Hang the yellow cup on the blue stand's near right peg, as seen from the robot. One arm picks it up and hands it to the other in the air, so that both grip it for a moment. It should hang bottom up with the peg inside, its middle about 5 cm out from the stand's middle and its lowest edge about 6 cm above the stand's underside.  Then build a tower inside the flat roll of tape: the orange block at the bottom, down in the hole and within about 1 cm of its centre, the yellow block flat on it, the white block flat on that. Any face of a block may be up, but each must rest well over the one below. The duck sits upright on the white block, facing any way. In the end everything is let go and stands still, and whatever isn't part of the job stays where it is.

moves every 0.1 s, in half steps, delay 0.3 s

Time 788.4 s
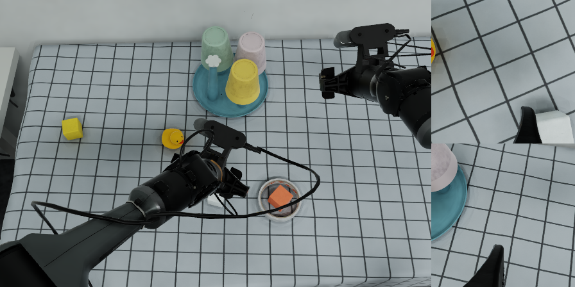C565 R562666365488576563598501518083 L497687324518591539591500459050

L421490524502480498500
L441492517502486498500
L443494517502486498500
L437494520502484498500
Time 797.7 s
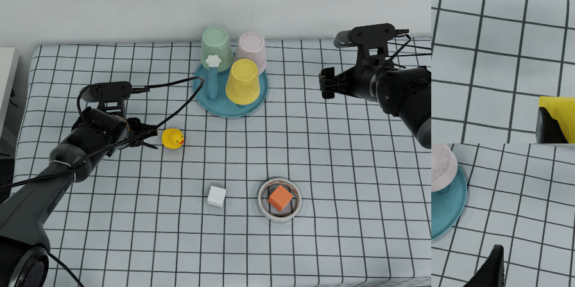C565 R562666365488576563598501518083 L457688343498590544600498507028

L576492464498508502500
L556492473
L558490475500506502500
L563488476500506502500
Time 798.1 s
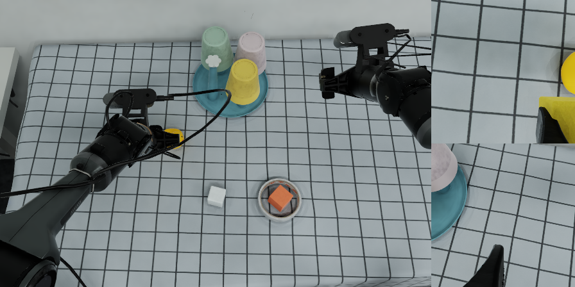C565 R562666365488576563598501518083 L467688339500590544600498503028

L578486472500508502500
L557490479
L557496479500504502500
L563500476498506502500
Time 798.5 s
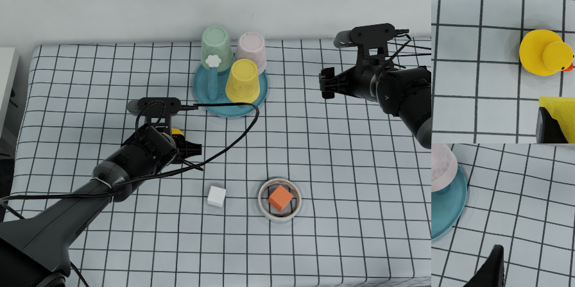C565 R562666365488576563598501518083 L477687335502590544600498499028

L576500470498508502500
L555500479500506502500
L555500479500504502500
L563500478500506504500
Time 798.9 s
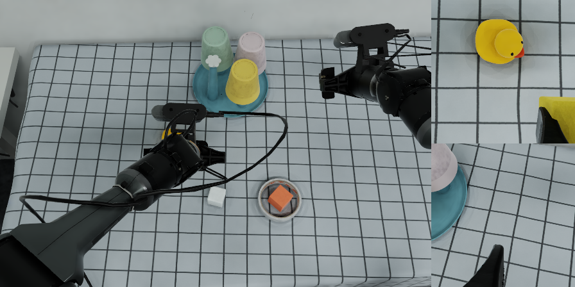C565 R562666365488576563598501518083 L488686332504590544600498495028

L578500470500508504500
L557500477500506504500
L555502477500504502500
L561504477498504502500
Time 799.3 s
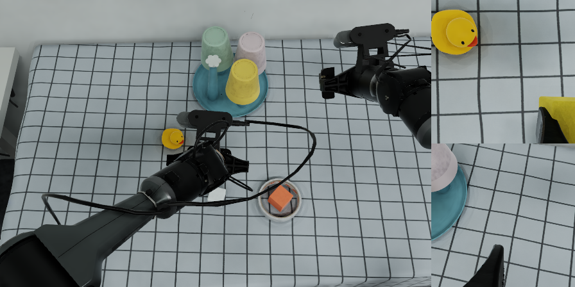C565 R562666365488576563598501518083 L500686327507590544599498490028

L576504472498508504500
L555502477500506504500
L556506475500506504500
L558508475500504502500
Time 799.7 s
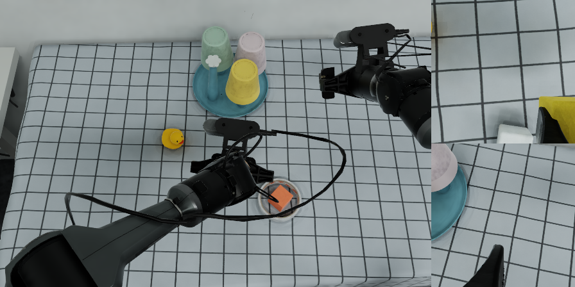C565 R562666365488576563598501518083 L511686324509590543599498486028

L561508475500506502500
L555506477
L531504486
L525504489500502504500
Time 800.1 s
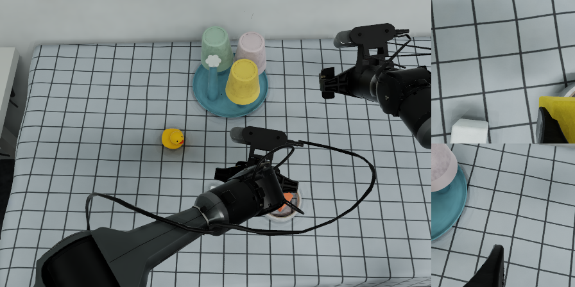C565 R562666365488576563598501518083 L522687320510590543598497482028

L521504491
L525506489
L521506487500502504500
L519504489
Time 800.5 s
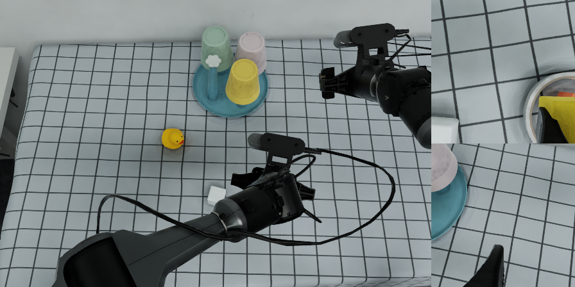C565 R562666365488576563598501518083 L527688319511590542598497480028

L517504491
L514504493500502502500
L515504491
L512502493
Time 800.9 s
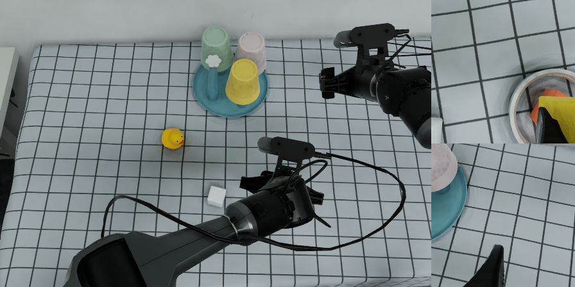C565 R562666365488576563598501518083 L531689317511590542598498479028

L508500494
L502500496
hold
hold
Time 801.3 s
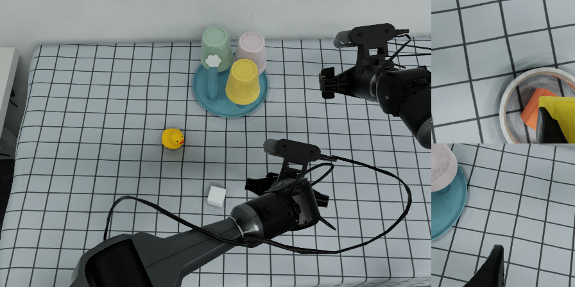C565 R562666365488576563598501518083 L533690316512590542597498478028

L500500496
hold
hold
hold
hold
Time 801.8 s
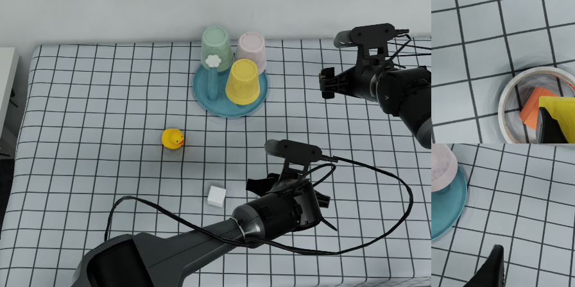C565 R562666365488576563598501518083 L533690316511590542597498478028

hold
L500510500
L500520500
L500526500
L500522498
L500520498
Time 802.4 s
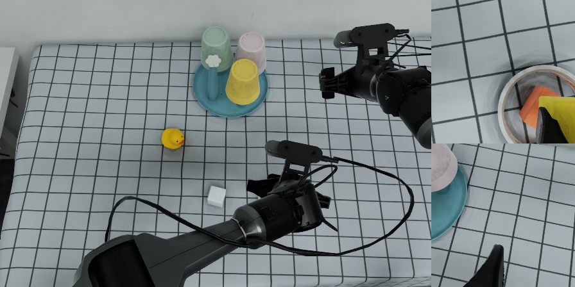C565 R562666365488576563598501518083 L533690316510590542598499478028

L500520498
L500522498
L500526498
L500524498
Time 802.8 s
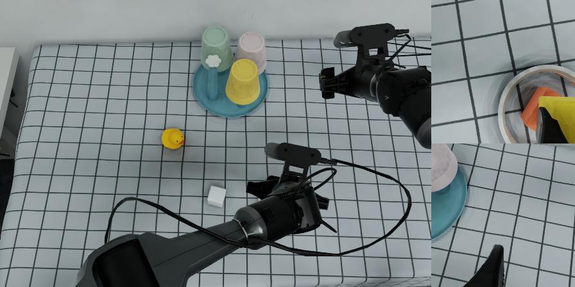C565 R562666365488576563598501518083 L533693316510590542598499478028

L500518498
L500512498
L498508498
L498506498
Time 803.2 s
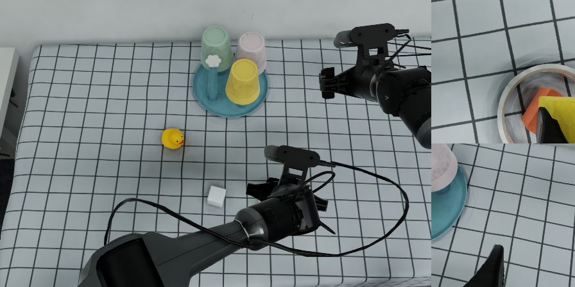C565 R562666365488576563598501518083 L533696316510590542598499478028

L498506498
L500506498
L500504498
hold
hold
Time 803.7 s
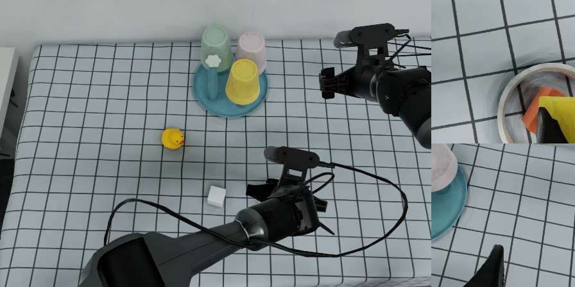C565 R562666365488576563598501518083 L533697316510590542598499478028

hold
hold
hold
L500498500500500500531
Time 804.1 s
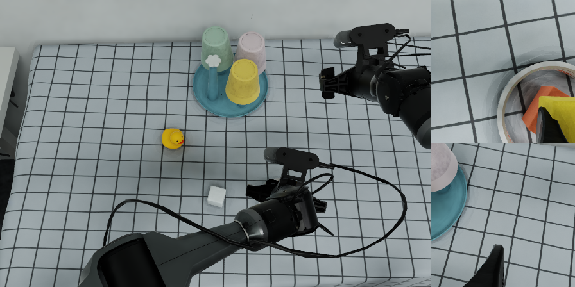C565 R562666365488576563598501518083 L533697316511590542598499478028

L500500500500500500531
L500500500500500500519
hold
hold
hold
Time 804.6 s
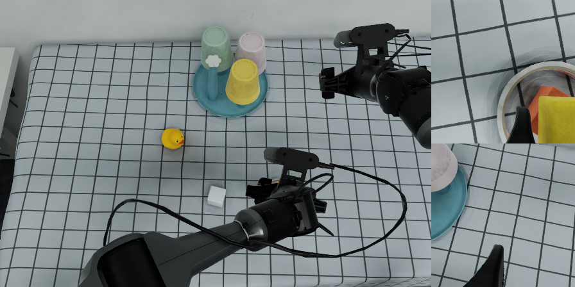C565 R562666365488576563598501518083 L533697316511590542598499478058

hold
L498472494
L497444488
L471416482
L447400479
L425428480
L411464483
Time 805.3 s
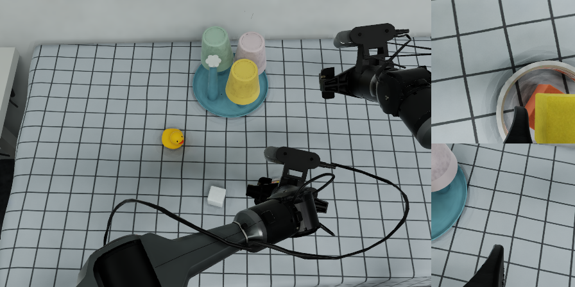C565 R562666365488576563598501518083 L533693315511590542598498478058

L406492489
L434500496
L438508498
L438514498
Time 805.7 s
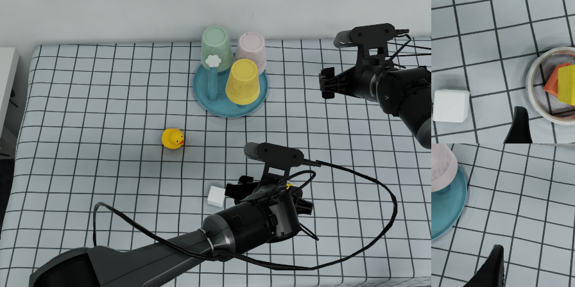C565 R562666365488576563598501518083 L519682311510590542598499478058

L436518498
L442516501
L464506504
L476508505
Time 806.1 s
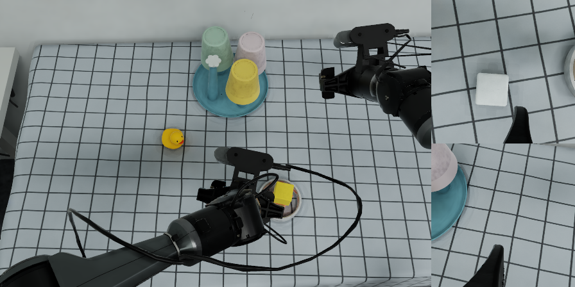C565 R562666365488576563598501518083 L509684309510591541598499479058

L480512507
L480516507
L480514507
L484510507
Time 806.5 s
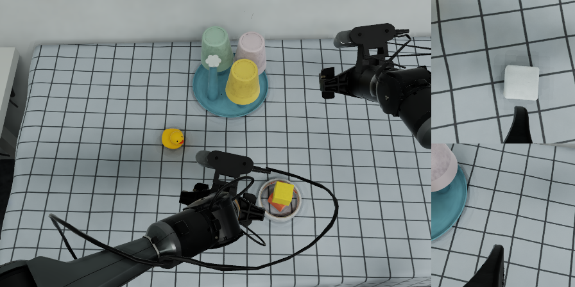C565 R562666365488576563598501518083 L504686309511590541598498478058

L484508507
L486508507
L486508505
L488506505
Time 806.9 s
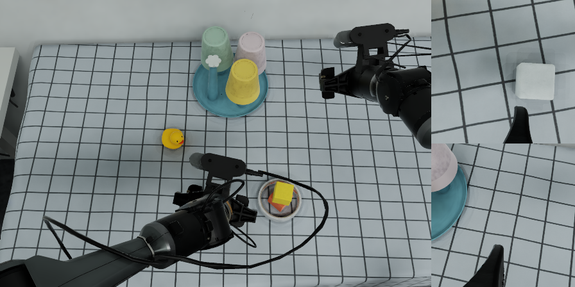C565 R562666365488576563598501518083 L501689309511590541597499477058

L490502505
L494498506
L496496506
L496496506
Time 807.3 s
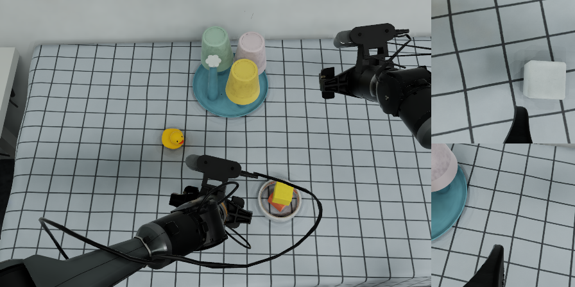C565 R562666365488576563598501518083 L499691309511590541597499477058

L496496506
L498498504
hold
hold
hold
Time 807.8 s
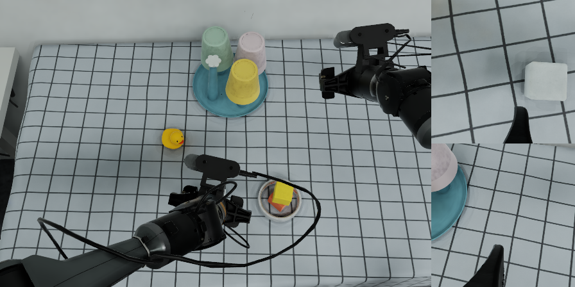C565 R562666365488576563598501518083 L499691310511590542597498477058

hold
L502518508
L503536516500502502500
L507550520
L505554520
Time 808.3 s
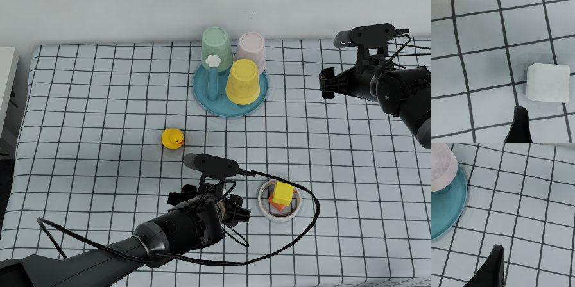C565 R562666365488576563598501518083 L499691310511590542597498478058

L505548518500502502500
L505538516
L503526510
L504522508
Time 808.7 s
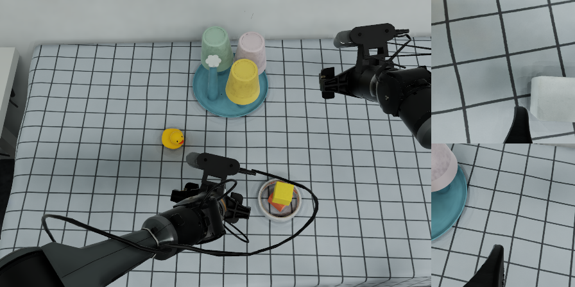C565 R562666365488576563598501518083 L499698313511590542597499477058

L504522506498502500500
L504524508
L504524508
L504522508
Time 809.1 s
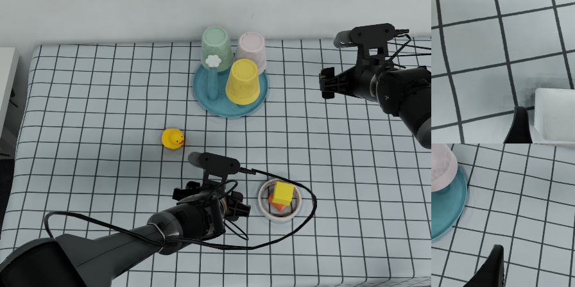C565 R562666365488576563598501518083 L500701315512590543597499476058

L504518508
L504512506
L504508504
L504504504
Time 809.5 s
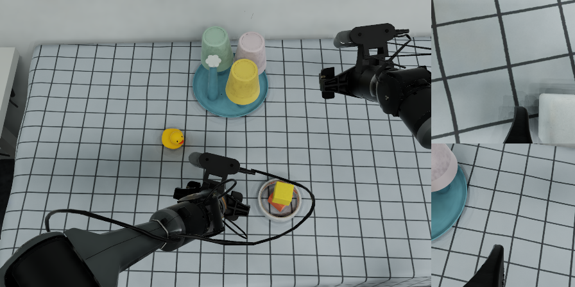C565 R562666365488576563598501518083 L500704316512590542597498476058

L504504502
L504504502
L504504502
L504504502
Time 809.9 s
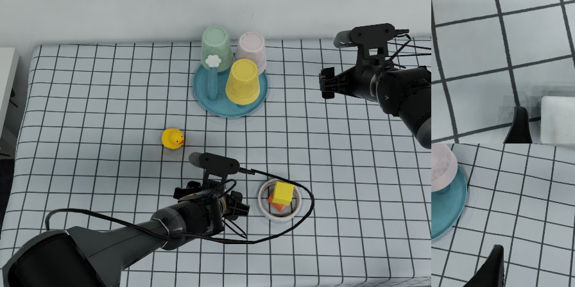C565 R562666365488576563598501518083 L500705316512590542597499476058

L504500502
hold
hold
hold
hold
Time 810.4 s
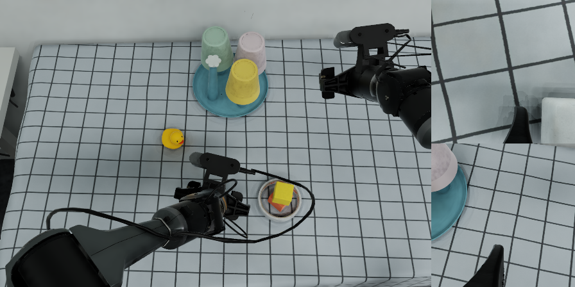C565 R562666365488576563598501518083 L500706317512590542597499476058

hold
L500502500500502502495
L500502500500502502495
L500500500500502500492
L498500498500500500492
L498500498500500500492
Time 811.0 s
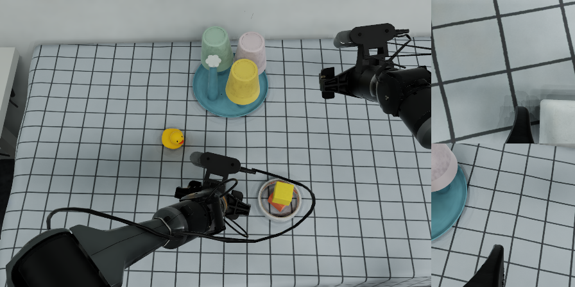C565 R562666365488576563598501518083 L500706317512590542597499476056

L498500498500500500492
L500500498500502500492
L500500498500502500492
L498500498500500500492
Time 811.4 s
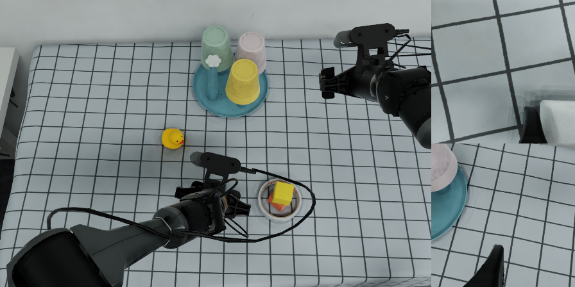C565 R562666365488576563598501518083 L500706317512590542597499476044

L498500500500500500492
L498500498500500500492
L500500500500500500492
L500500500500500500492
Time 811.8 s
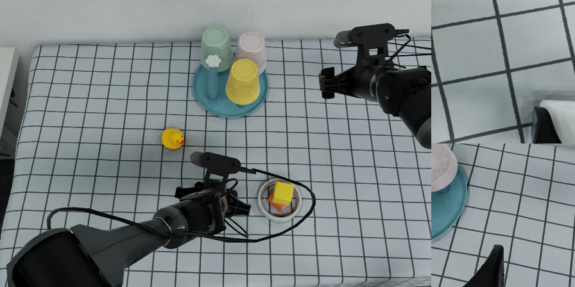C565 R562666365488576563598501518083 L500706317512590542597499476031

L500498500500500500492
L500500500500500500495
L500500500500500500495
L500472500500500500506
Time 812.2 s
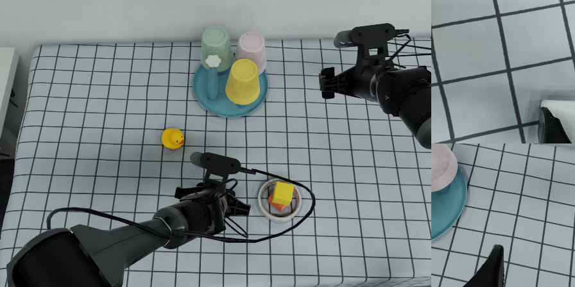C565 R562666365488576563598501518083 L500706317512590542597499475026

L502444500
L518412499500506500500
L536392498500508500500
L572394496500512500500
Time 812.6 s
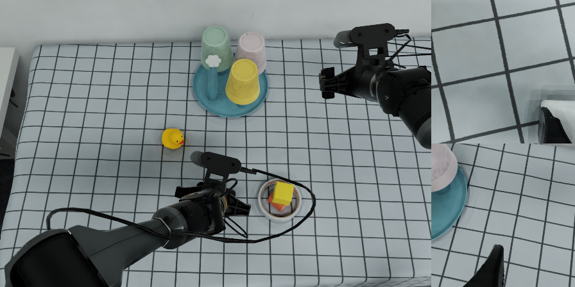C565 R562666365488576563598501518083 L500704317513590542597498474026

L597406491498514500500
L603434490498512500500
L589466487496510504500
L571486488496508504500
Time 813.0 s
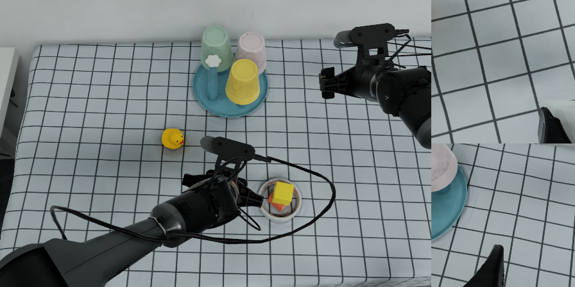C565 R562666365488576563598501518083 L510685318516589542595498469026

L557494491496506504500
L536496494
L530502494
L530506494498502502500
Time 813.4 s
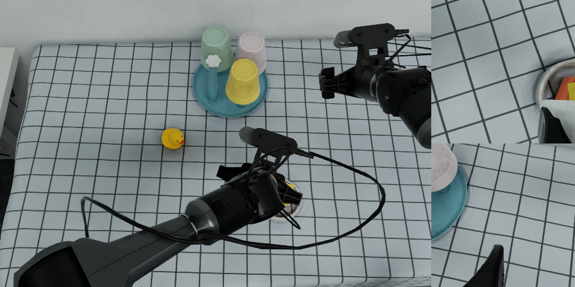C565 R562666365488576563598501518083 L523680317517590541593498464026

L532508494
L530506494
L524504495498502500500
L522504495
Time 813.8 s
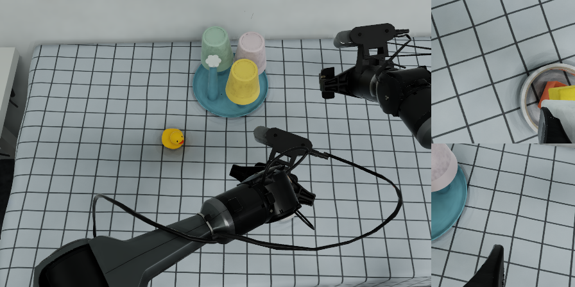C565 R562666365488576563598501518083 L528681316517590541593499463026

L522504495
L524506495498502500500
L518504495
L512504495
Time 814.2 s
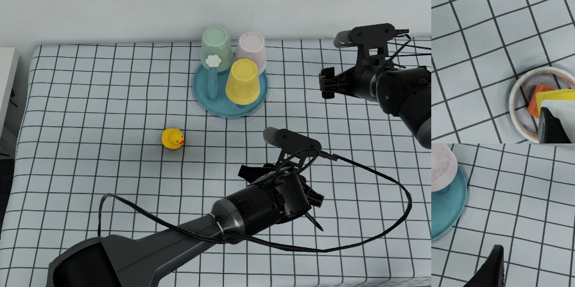C565 R562666365488576563598501518083 L531681317518590541592499462026

L508502494
L506502494
L506502494
L506502494
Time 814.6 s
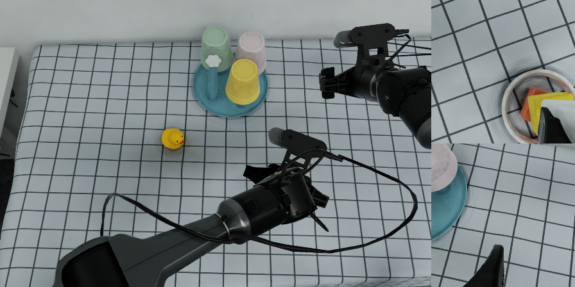C565 R562666365488576563598501518083 L532681317518590540592499461026

L506502496
L504500498
L502500498
hold
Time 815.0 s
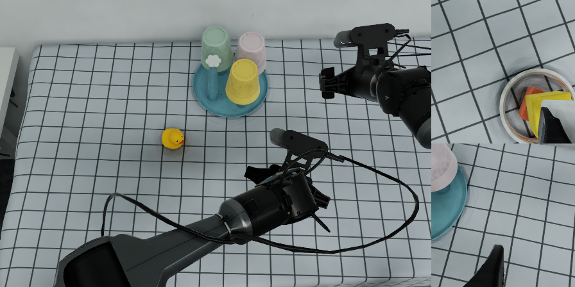C565 R562666365488576563598501518083 L533682316518590540592499461026

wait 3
L500512502
L500520502
L500526502
L498522502
L498520502
